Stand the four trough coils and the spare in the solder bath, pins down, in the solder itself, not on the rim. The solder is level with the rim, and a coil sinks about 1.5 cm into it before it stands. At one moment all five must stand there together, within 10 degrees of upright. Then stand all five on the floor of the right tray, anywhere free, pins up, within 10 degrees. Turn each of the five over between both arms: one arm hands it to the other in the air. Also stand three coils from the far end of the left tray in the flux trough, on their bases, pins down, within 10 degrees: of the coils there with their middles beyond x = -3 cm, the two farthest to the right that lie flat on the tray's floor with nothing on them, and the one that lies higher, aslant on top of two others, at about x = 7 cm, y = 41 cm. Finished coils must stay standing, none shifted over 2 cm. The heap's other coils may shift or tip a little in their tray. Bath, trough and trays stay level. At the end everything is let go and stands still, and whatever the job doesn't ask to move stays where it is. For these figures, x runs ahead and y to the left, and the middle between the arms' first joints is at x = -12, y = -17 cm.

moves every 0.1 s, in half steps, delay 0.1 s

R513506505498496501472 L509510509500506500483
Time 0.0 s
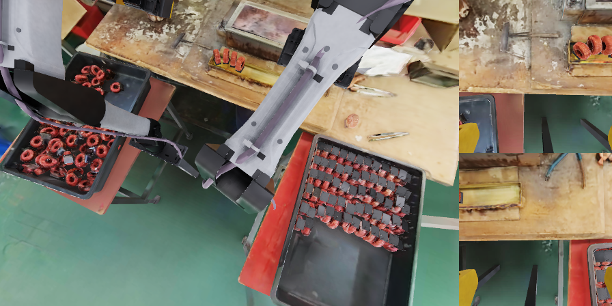C575 R547591326516589543591503459094 L450588370520587544593497463094

R525512511498494501472 L515520517499512498483
R558530521495484503488 L536550540502532495492
R589540529495476503500 L557574557503550492500
R619554529498466501500 L580606558504570489500
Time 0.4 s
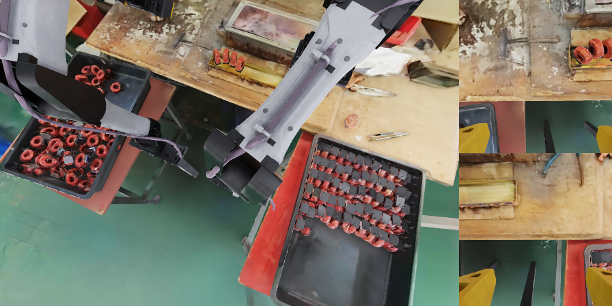C575 R551594327515591540592503460067 L451591374522587545591498459078

R635558525504458500500 L591624553507582486500
R638560509513454499500 L597636532511592482500
R637562500516452497500 L600638515516596477500
R632564485522454494500 L597628495517590475500
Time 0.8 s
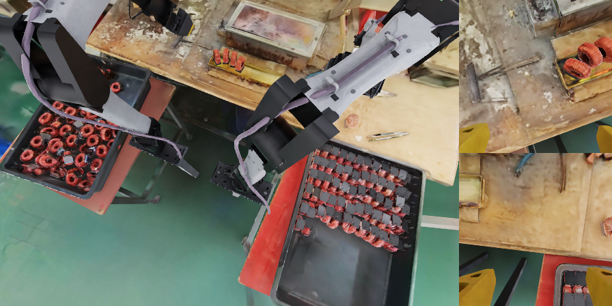C575 R576610328503593537596508472067 L463616387543583536569496428078

R630566477526454490500 L595616482517580475500
R623570461530458488500 L585588478513560476500
R618572454531460486500 L574564479507544481500
R597572462529466487500 L555536481502526486500
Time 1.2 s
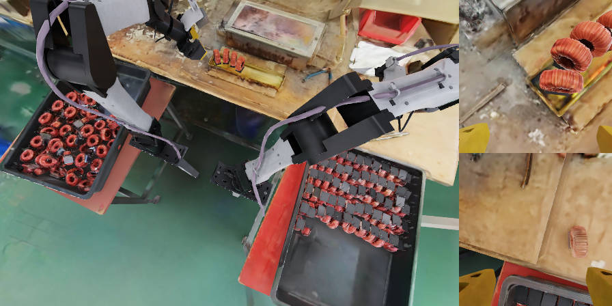C575 R598626319496590544599511488067 L474637388560576524540497409078

R580572474528470485500 L542520485501518488500
R550560499525478486500 L525500493502510490500
R530550517520484491500 L515488500504506494500
R506534526514490498500 L513488499502506495500
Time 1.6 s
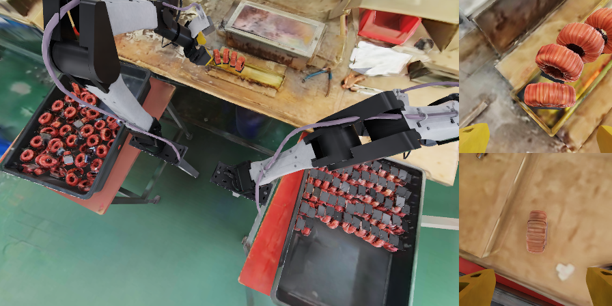C575 R610640313495586551600507499067 L478640387563574521535498406078

R494530525511494504500 L513488499502506495500
R495512518507496501500 L513488499504506494500
R499498516506496499500 L513488499504506494500
R500494515506496499500 L513488499502506495500
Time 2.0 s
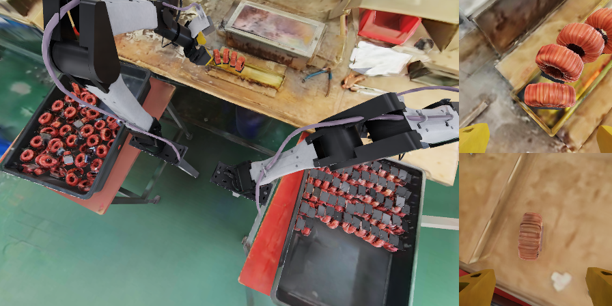C575 R612644314496584554600504502067 L478640387563574521535498406078

R500494515506496499500 L513488499502506495500
R500494515506496499500 L513488499502506495500
R500494515506496499500 L513488499504506494500
R500494515506496499500 L513488499504506494500
R500494513505496497500 L513488499502506495500
R501496511 L513488499502506495500
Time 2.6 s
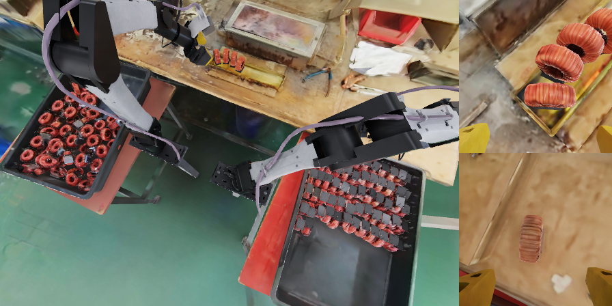C575 R611643315495583555600504503067 L478640387564574521535498406078

R503498505 L513488499502506495500
R503498505 L513488499502506495500
R503498503 L513488499504506494500
R503498503 L511488499502504495500
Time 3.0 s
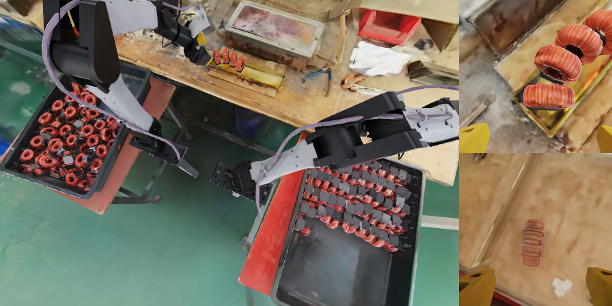C575 R611643316495583556600504503067 L479640387564574521534497406078

R503498503 L507490501
R503498503 L506490504
R503498503 L504492505
R503498503 L504492505
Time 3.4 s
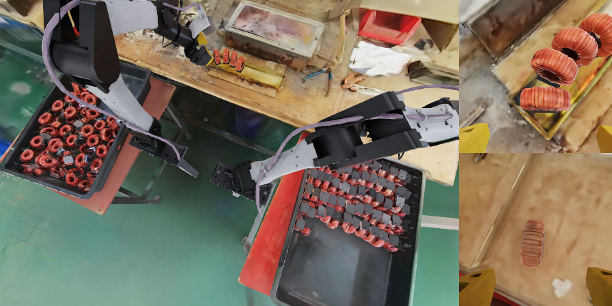C575 R611643316495583556600504504067 L479640386565573520533497406078

L504492505
L504492505
L504492505
L504492505
L503492505
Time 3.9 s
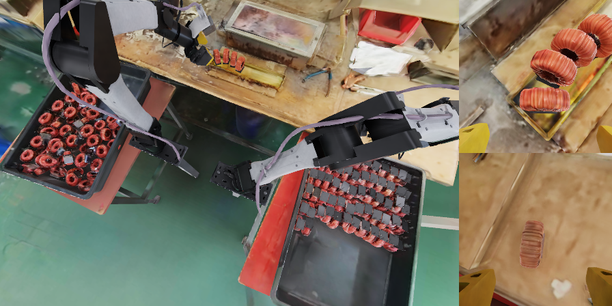C575 R611643316495583556600503504067 L480640386565573520533497406078

L502494504
hold
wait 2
R496504502500510500500 L504508498
R488510503500518500500 L507514497
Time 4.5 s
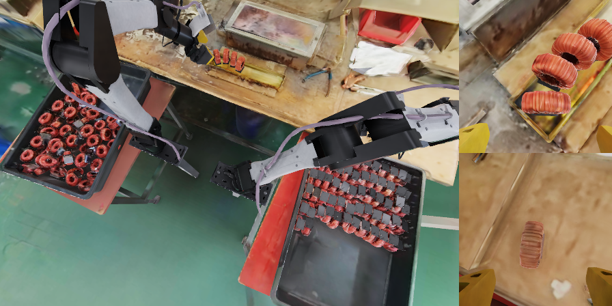C575 R611643316495583556600503504067 L480639387566572520532497405078

R472516502499524507500 L512526497
R463508502497528508500 L515540493
R476492500497522503500 L518554492493498503500
R481490498497516503500 L522564490488496503500
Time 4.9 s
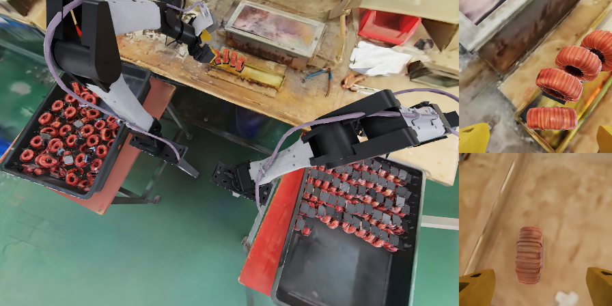C575 R611648318500582558600502496067 L483638389568570523530502405078

R488500499496510502500 L514558491489494505500
R488510503496506502500 L505552491487492506500
R487514506496504502500 L496542491490490507500
R486520509495504503500 L492536493490492507500
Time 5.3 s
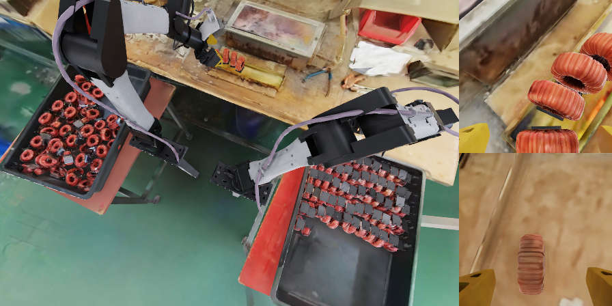C575 R611649320503581558600502492067 L488643389569569521528501404078

R486524504495506504500 L489532490490492507500
R486526498494506507500 L489532490490492507500
R485524492494506507500 L490528492492492506500
R487522491494504507500 L490528492493492508500
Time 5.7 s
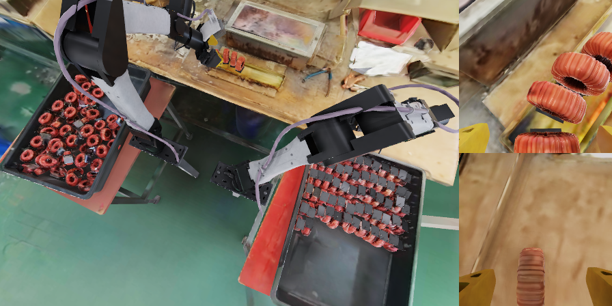C575 R611650323504581559600500492067 L488644389569570521529500404078

R484522490493504508500 L488530492493492508500
R485522492493504508500 L488528492493494508500
R485522492493504508500 L488528492492494506500
R486522489494504507500 L488526492494494505500
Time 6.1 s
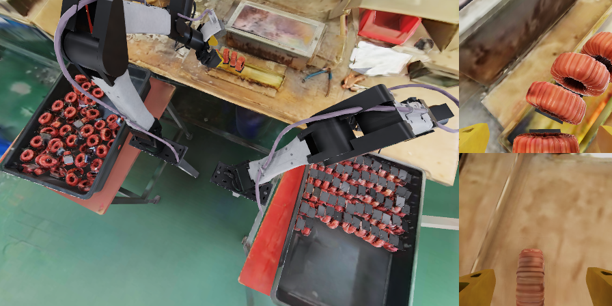C575 R611650323505581558600500491067 L489645389568570521529500404078

R486522489494504507500 L488526492494494505500
R486522489494504507500 L488524492494494505500
R485522487494504507500 L488524492494494505500
R486522489494504507500 L488524492494494505500
R485522487493504508500 L488524492494494505500
R486522489494504507500 L488524492494494505500
R486522489494504507500 L488524492494494505500
R486522489494504507500 L489518496495494504500
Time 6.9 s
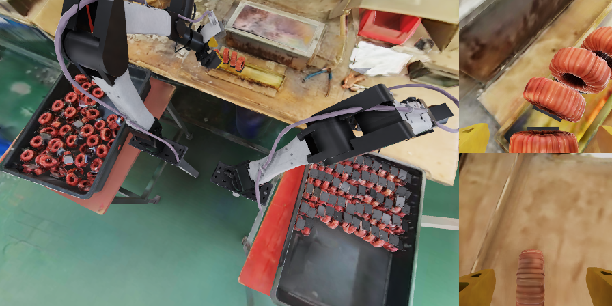C575 R611650323505581558600500491067 L488646388568571520530499405078

R485522487493504508500 L493510499
R485522487493504508500 L496504500
R489516490494504507500 L496504500
R487516491496502506500 L496504500
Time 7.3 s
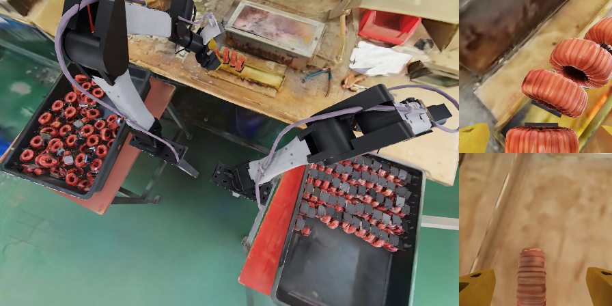C575 R611651323505582558600500491067 L488648388567572520531498405078

R488514492496502506500 L497504499
R488514492496502506500 L496504500
R490514492496502506500 L497504499
R490514492496502506500 L497504499
R490514492496502506500 L497504499
R490512492496502506500 L497504499
R490514492496502506500 L497504499
R490512492496502506500 L497504499
R490512492496502506500
R490512492496502506500
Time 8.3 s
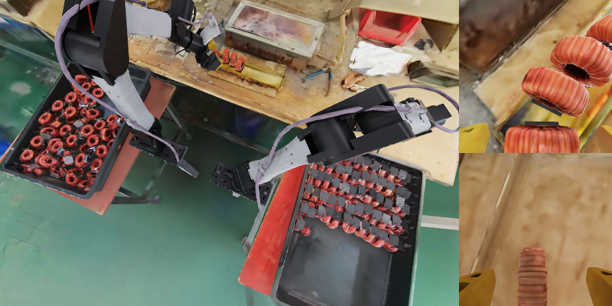C575 R611651323505582558600501491067 L487648388566572521532498405078

R490512493495502504500
R490512493495502504500
R493510494
R493508494
R493508494
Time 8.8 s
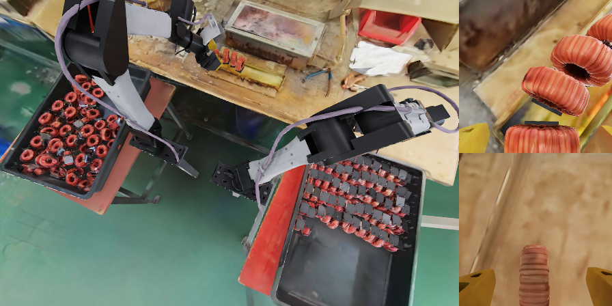C575 R610652323504582557600501490067 L487648388566572521532498405078

R494506496
R494506496
R494506496
R494506496
R494506496
R494506496
R494506496
R494506496
R494506496
R497504497
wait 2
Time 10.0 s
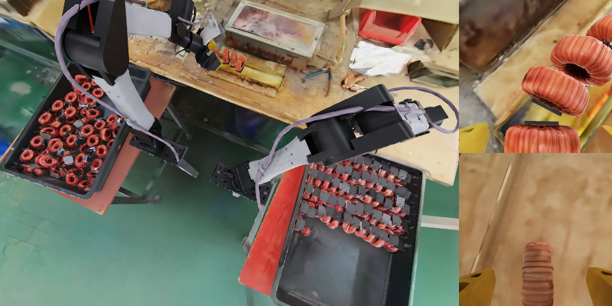C575 R610652322504583556599502490067 L487648388566572521532498405078

hold
R500500500500500500460 L500498500500500500460
R500500500500500500460 L500500500500500500460
R500500500500500500460 L500500500500500500460
R500500500500500500473 L500500500500500500460
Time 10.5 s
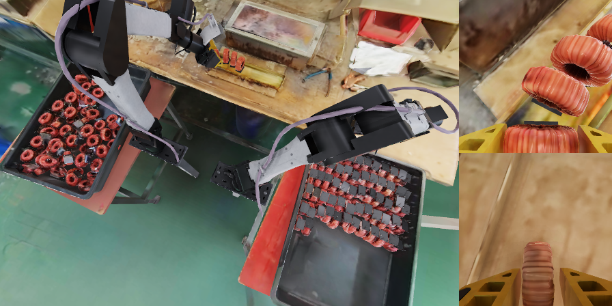C575 R610652322504583556599502490025 L487648388566572521532498405049

R500500500500500500480 L500498500500500500460
R500500500500500500479 L500498500500500500460
R500500500500500500479
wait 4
L500490500
L499480503
R500494500 L497448508
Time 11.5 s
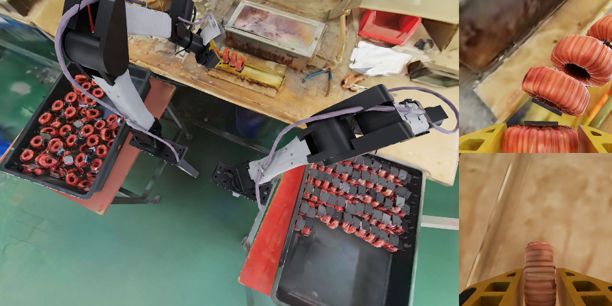C575 R609652322504583556599502490022 L487648388566572521532498405049

R500488500 L495416518
R501460502 L505372531508494498490
R503432503 L514336544514486498490
R507394519504498494490 L540320557521470497490
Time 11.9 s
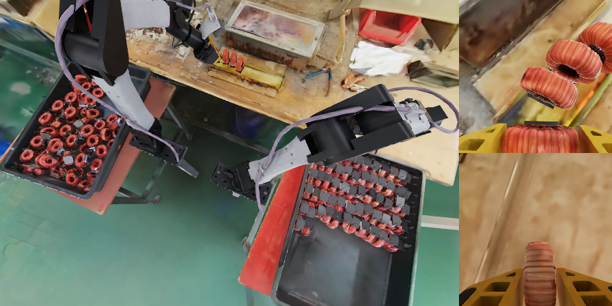C575 R608652322501583555599505490022 L486644387563576514533491406049

R514358540507494486490 L557320562521454497490
R495340571509486482490 L579354576514442496490
R477336592510482480490 L581388595507434497490
R452344606510478480490 L583440622503430497490
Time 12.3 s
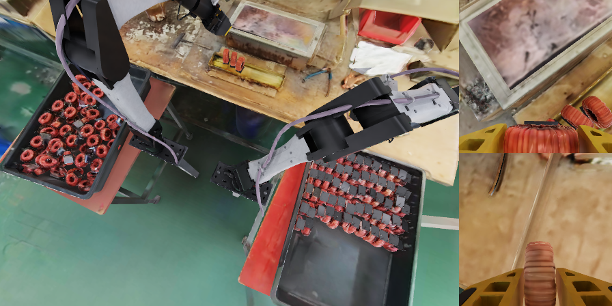C575 R605641325494585553599511492022 L495621396559575530548498412049

R439344610511476482490 L582492634499428498490
R429356612511476482490 L569526625500436500490
R428372615513476481490 L555534613504444500490
R419406619513474485490 L531528591508460498490
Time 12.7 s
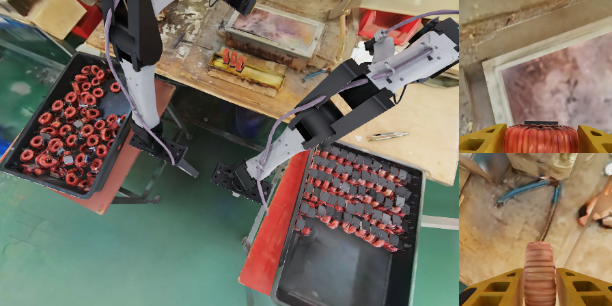C575 R592622346487585552599509510022 L513621417545575548574499433049

R415434625510474489490 L518522577512472497490
R409462626508474494490 L508504556512482497490
R403480624505476497490 L504492542512488497490
R402488612504478498490 L506470523511496495490
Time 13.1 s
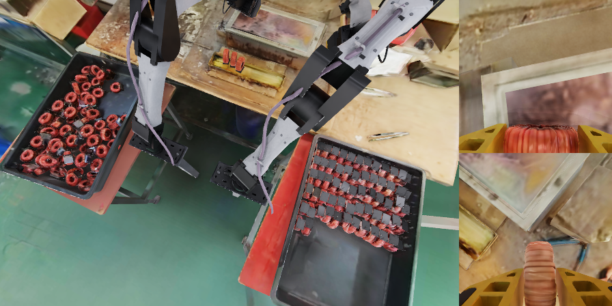C575 R575614367481584551596505528022 L517631426537576553582499443049

R405484604505480497490 L512454508510502493490
R429494588507484497490 L511452506510502493490
R453506579509490496490 L510452507510502493490
R487518561507496497490 L508452507510500493490
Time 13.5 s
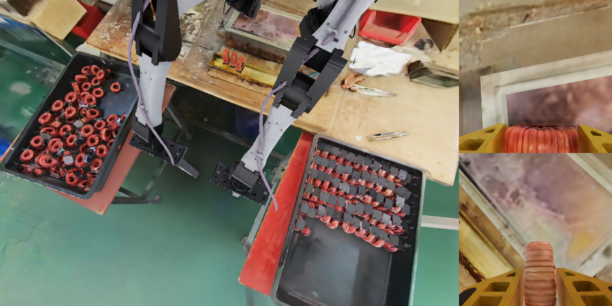C575 R559616382474584547591506540022 L517632426537576553582500443049

R510522550508500494490 L510452507510500493490
R517510536508502494490 L510452507510500493490
R515496528510502493490 L510452507510500493490
R509482520511500495490 L510452507510502493490
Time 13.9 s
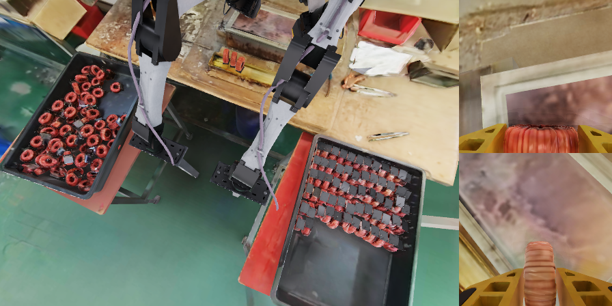C575 R558624389473585545591507541022 L517632426537576553582500443049

R506478517511500495490 L510452507510502493490
R505476515509498496490 L510452507510502493490
R505476515511498495490 L510452507510502493490
R504476514509498496490 L510452507510502493490
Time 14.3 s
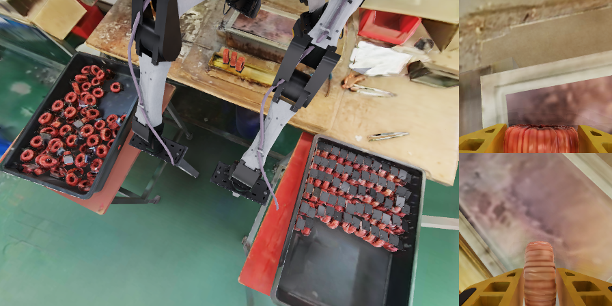C575 R558625390473585546591506541022 L517631427537576553582499443049

R502476510509498496490 L506458504508502494490
R502476510509498496490 L504468500505502496490
R502476510509498496490 L504474498
R502476510509498496490 L504476498
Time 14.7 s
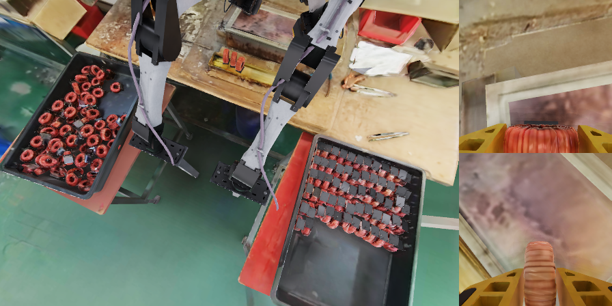C575 R559625391473585546591506541022 L518628428538574555582499443049

R502476510509498496490 L501482497
R502476510509498496490 L500486496
R502476510509498496490 L500486496
R502476510509500496490 L500486496
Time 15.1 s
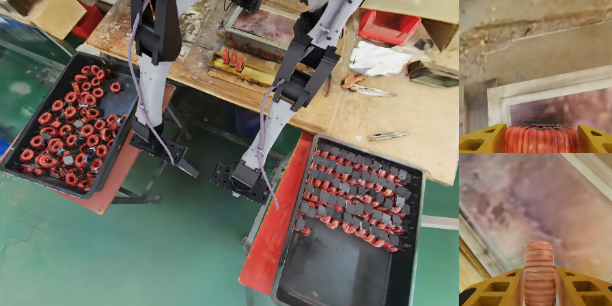C575 R559625391474585546591506541022 L518627428539573556582499443049

R502480508507500497490 L500486496
R498484505 L500486496
R497484503 L500486496
R497484503 L500486496
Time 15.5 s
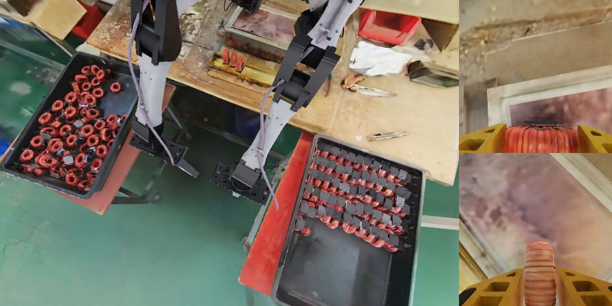C575 R559624392474584548591504541022 L518627428539573556582499443049

R499484503 L500488496
R499486503 L498488496
R499486503 L498488496
R499486503 L498488496
R499486503 L498488496
R499486503 L498488496
R498488501 L498488496
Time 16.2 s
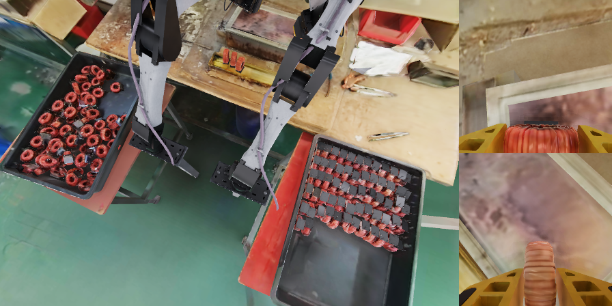C575 R559624392475584548591504541022 L518627428539573555582499443049

R498490501 L499490498
R498490501 L499496498
R498490501
R498490501 L500504500
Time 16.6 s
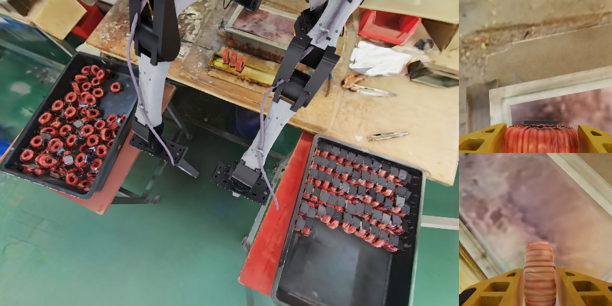C575 R559624392475584548591504541022 L518625428540573556582499443049

R498490501 L500504500
R500490500 L500504500
R499490498 L500504500
R499490498
R499490498
R499490498
R499490498
R499500498 L500512500
R499508498 L500522500
R497520493 L500532500
